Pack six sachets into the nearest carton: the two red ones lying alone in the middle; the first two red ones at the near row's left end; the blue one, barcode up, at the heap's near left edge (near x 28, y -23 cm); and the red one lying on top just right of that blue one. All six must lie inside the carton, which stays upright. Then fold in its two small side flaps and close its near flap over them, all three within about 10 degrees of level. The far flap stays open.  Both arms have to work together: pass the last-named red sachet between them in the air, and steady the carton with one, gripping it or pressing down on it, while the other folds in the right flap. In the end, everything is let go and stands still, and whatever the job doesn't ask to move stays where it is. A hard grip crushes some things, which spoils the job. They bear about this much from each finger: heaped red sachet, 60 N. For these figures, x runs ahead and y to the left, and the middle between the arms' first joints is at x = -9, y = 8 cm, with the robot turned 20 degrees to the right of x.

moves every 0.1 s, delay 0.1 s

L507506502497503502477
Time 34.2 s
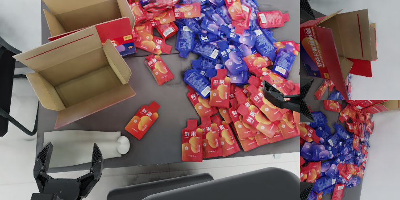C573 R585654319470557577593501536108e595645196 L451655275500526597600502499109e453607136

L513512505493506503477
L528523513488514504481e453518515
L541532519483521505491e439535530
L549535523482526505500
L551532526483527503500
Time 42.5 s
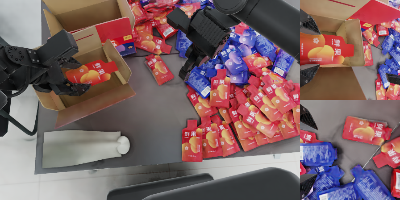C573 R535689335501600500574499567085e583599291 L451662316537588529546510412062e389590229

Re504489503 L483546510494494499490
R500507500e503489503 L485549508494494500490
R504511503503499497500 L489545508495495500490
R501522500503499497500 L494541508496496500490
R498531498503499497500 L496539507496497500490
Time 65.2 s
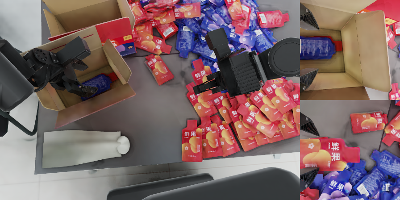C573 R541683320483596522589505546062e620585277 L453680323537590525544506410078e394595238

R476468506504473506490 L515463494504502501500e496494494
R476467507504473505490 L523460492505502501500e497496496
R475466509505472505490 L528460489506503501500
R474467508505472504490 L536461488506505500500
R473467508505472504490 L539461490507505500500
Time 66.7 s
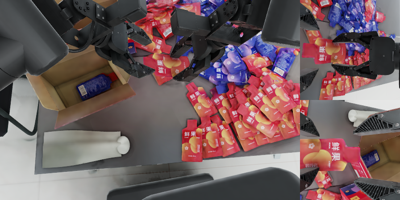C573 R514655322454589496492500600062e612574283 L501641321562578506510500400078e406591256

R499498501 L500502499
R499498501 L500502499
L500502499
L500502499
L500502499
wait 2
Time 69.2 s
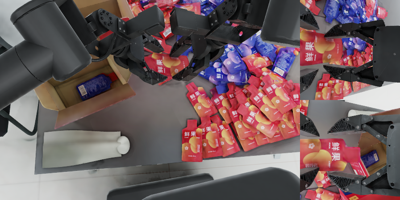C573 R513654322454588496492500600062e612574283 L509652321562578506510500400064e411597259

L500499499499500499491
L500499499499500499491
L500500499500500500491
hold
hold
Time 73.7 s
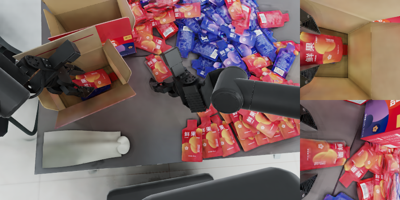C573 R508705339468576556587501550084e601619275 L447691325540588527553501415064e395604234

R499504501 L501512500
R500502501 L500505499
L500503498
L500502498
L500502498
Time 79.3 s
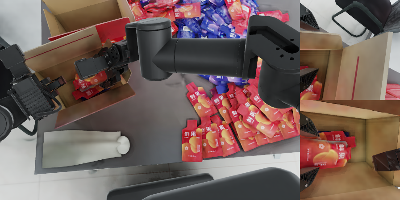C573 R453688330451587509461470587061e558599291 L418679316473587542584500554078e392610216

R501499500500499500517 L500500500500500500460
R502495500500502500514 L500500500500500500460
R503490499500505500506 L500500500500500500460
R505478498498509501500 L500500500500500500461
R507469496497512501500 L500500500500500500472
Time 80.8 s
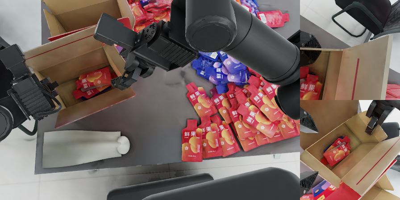C573 R479649318448584518534500594076e581610287 L418679316473587542584500554004e392608217

R540489488491521504500
R546494483491524501500
R550506474492527495500e553493487
R549515469493527491500e546492486
R543523464495523488500
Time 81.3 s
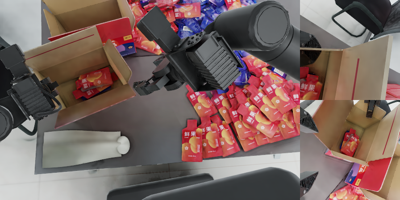C573 R500648309460588528570509571076e598609283 L418679316473587542584500554004e392608217

R537527463497521487500
R530531458496519489500
R529531459497517490500 Le498495501
R530531462498516491500 Le498494501
R530532461498516492500
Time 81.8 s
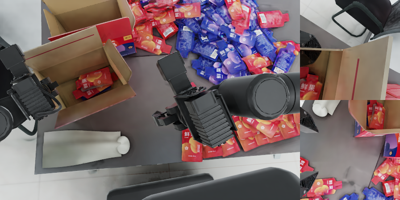C573 R517664289490594532593497536076e604601283 L418679316473587542584500554004e392607217

R529534460497517493500e483468519
R528535460498516493500e469474522
R526535465498515494500
R524537465497515495500
R518536472496517496500e460510510
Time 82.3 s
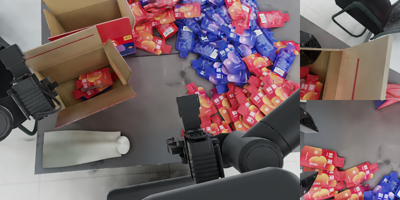C573 R528680273506596529599491508076e594595289 L418679316473587542584500554004e391607217

R514534478497516496500e466516504
R508526490498512498500
R505519493498508499500
R502509498499505500500e492502501
R501504499e492496503
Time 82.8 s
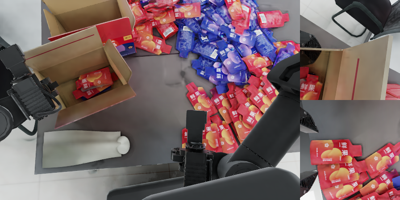C573 R532691266514596522599488489076e584601290 L418679316473587542584500554004e391607217

hold
hold
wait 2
R500507501500499500508
R501515502500498500508
R503525503500498499506e491502501
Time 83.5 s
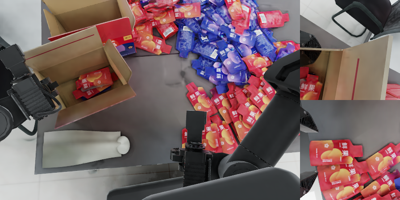C573 R532694267513596523599489490082e582600291 L418679316473587542584500554004e391607217

R504531503500497499500e489504500
R503525505
R504519503
R502513501
R501509500
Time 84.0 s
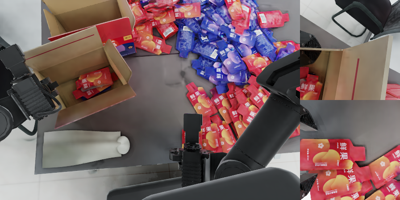C573 R533705269513596523599488493083e580602290 L418679316473587542584500554004e391607217

R501504500e494498501
Re494497502
hold
hold
hold
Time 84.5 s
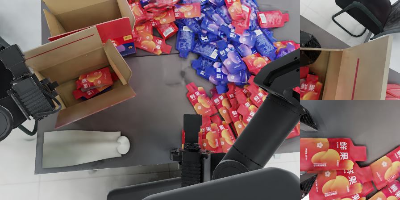C573 R533706269513596523599488493084e579602291 L418679316473587542584500554004e391607217

R500500500500500500469
R500500500500500500469
R500500500500500500475
R500500500500500500490
R500500500500500500491
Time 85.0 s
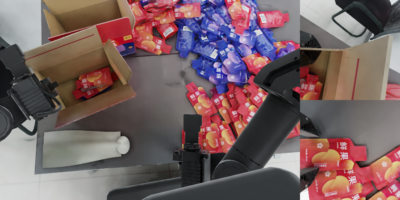C573 R533706269513596523599488493062e579599291 L418679316473587542584500554004e391607217

R500500500500500500491
R500500500500500500491
R499488504501496500490
R497476507502491500490
R491459525507480502490
R487448539510471503490
R483444551511467504490
R480445555511466504490
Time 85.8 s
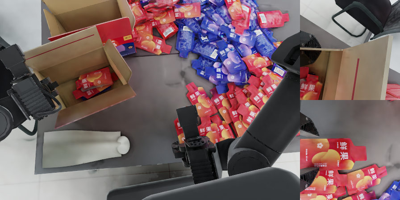C573 R527687280497594534594491533062e582578293 L418679316473587542584500554004e391607217

R477444558511467502490
R474444556510467501490e521430477
R469447552507470500490e513443477
R467450547505473499490
R463454540504474497490
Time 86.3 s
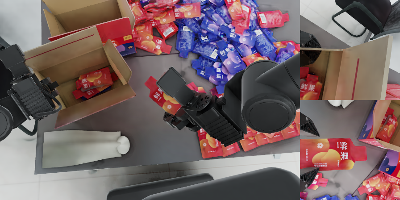C573 R513663302474591533560488579062e587545286 L418679316473587542584500554004e391607217

R462458535503475495490
R455465531502473495490
R451470530503473495490e466495501
R445484528505471496490e466513510
R437497524504469498490
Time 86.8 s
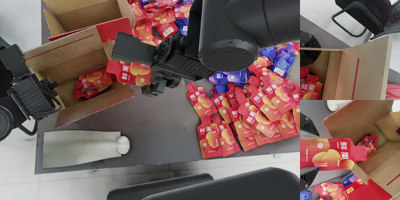C573 R490648316468592522512481597062e573537283 L418679316473587542584500554004e391607217

R440518519505472501490
R444530520507474504490e475548522
R458544514504479503490e484558523
R463547511502485504490
R470550508502489504490
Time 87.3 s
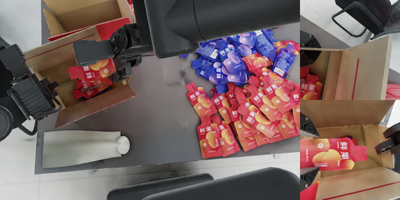C573 R463662326456588514470470591062e559557291 L418679316473587542584500554004e391607217

R477552511502492503490e488560509
R484550510501495501490e493561506
R485546506499498502490
R489535503
R494527504
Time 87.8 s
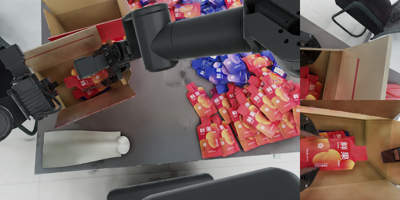C573 R454684330452587512462467586062e553579293 L418679316473587542584500554004e391607217

R497517504e500527498
R497511501
R498505500
R500501501
hold
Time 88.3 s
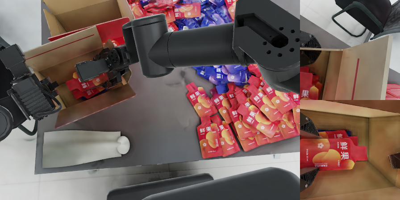C573 R454689331452587512462467587062e552587292 L418679316473587542584500554004e391607217

hold
hold
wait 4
R500500501500500500516
R500500501500499500516
R502495499500500500513
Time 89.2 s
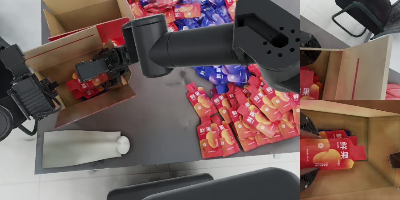C573 R453689331451587512462467586071e553587293 L418679316473587542584500554004e391607217

R504490498499501500506e511501502
R506477497499502500500e519496505
R508469495498504501500
R511462492498505501500
R515459494499507501500
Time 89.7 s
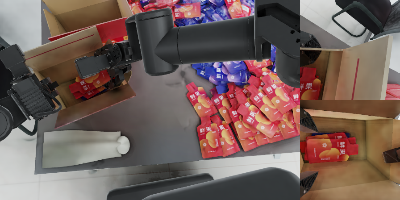C573 R459676329453587514469469590076e563583294 L418679316473587542584500554004e391607217

R521457493498509501500e533485503
R527455491497511502500e537490502
R532458488495515504500
R537462487494517503500
R544470487493520503500
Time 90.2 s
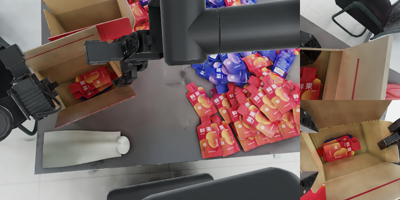C573 R474659324455587518492476597076e579579294 L418679316473587542584500554004e391607217

R548476486492523504500
R553492483491526503500e542527489
R553503483492528502500e540531486
R552520475492530500500
R553530473493532498500
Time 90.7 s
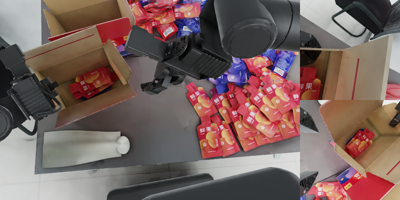C573 R504656315465589530546488588076e601588287 L418679316473587542584500554004e391607217

R554538465492533495500
R555540460493533494500
R553538455493533493500
R553536451492533493500
R548536453492532493500
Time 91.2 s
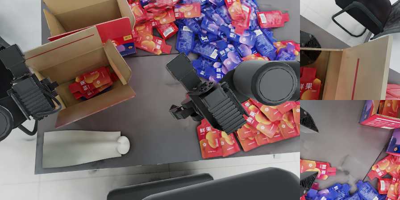C573 R529672299493594534586488550076e614598278 L418679316473587542584500554004e391607217

R546536455492532493500
R534535464493526495500
R526533473495521496500
R515525485497514498500
R506519492498508499500
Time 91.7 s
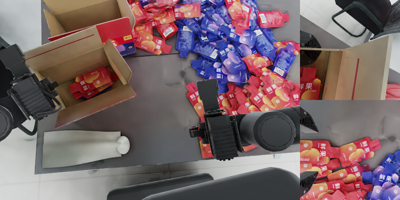C573 R546687284514596523598483510076e618604272 L418679316473587542584500554004e391607217

R502510498499504500500
R501505498e497497504
Re498496504
hold
hold
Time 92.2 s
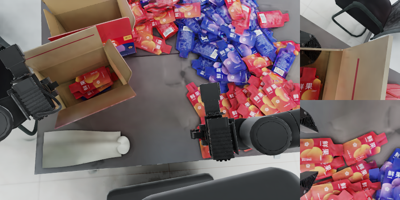C573 R547690284515596522598483507076e617605273 L418679316473587542584500554004e391607217

hold
R499508501500499499508
R499516502500498499508
R500526502500496498506
R502531502500496498500
R503527501e491502507
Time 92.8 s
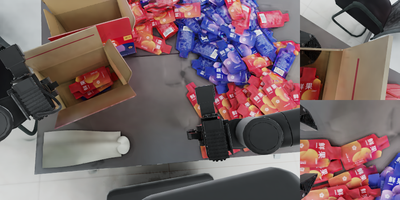C573 R546700285515596523598482512083e615607274 L418679316473587542584500554004e391607217

R503520501e492498507
R502511503
R502508502
R501504501
R501502500
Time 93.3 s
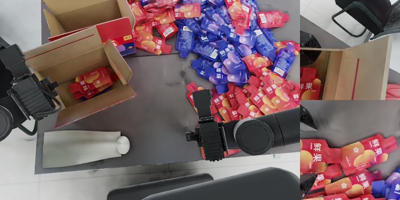C573 R546705286516596523597481512083e613608275 L418679316473587542584500554004e391607217

hold
hold
R501501500500500500469
R501501500500500500469
R501500501500500500475
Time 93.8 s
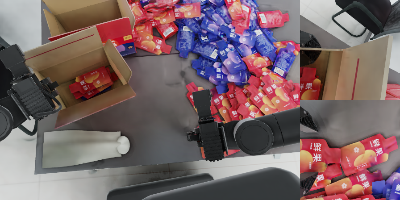C573 R546705286516596523597481512062e613608275 L418679316473587542584500554004e391607217

R501500501500500500490
R501500500500500500492
R501500500500500500492
R500500500500500499492
R497488504500498500490
R493477507499495501490
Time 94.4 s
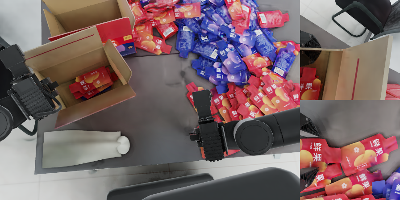C573 R546704285516596522597480513061e612605276 L418679316473587542584500554004e391607217

R477461523498485505490
R465452536497477508490
R456448548498472509490
R453451549498469508490
R449451546499468508490
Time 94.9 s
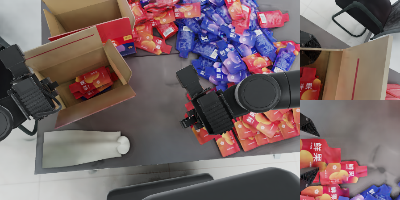C573 R527682300493599515580497559061e606589285 L418679316473587542584500554004e391607217

R448451543500467508490
R447451536502468507490
R447451529504470505490
R448456520505473505490e459485512
R450460514505475505490e464490508
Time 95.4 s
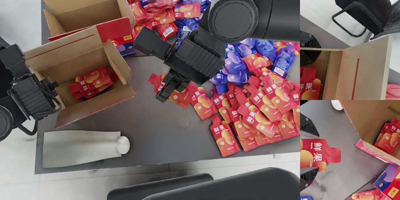C573 R501660314477597509537500593061e588576293 L418679316473587542584500554004e391607217

R448466506505476506490
R446467504506477507490
R440473501506476509490
R434479501507475511490
R433498499506478513490
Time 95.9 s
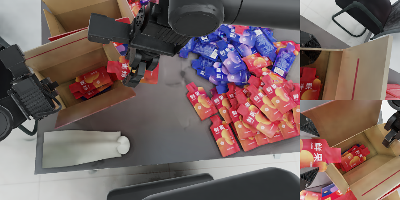C573 R475647317460592506499493600060e575574295 L418679316473587542584500554004e391607217

R437514500505481514490
R451534501502486513490
R460544503500490511490
R472552506499494508490e485548495
R479554507499495506490e485549492
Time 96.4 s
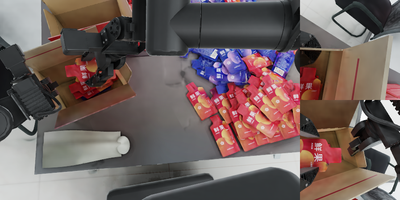C573 R450661321440580500477483596060e566585294 L418679316473587542584500554004e391607217

R486552506498497505490
R491548507498499503490
R495537506499500501504
R497528504
R497517502500499500490
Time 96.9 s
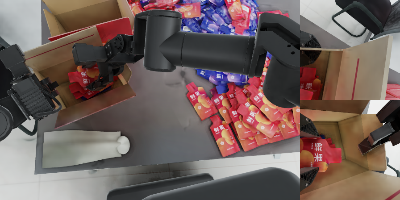C573 R446681325436577497476484596060e560601291 L418679316473587542584500554004e391607217

R498512501e496512495
R498505499499500501504e499509496
R497501496
R498499498500500501490
R498498499
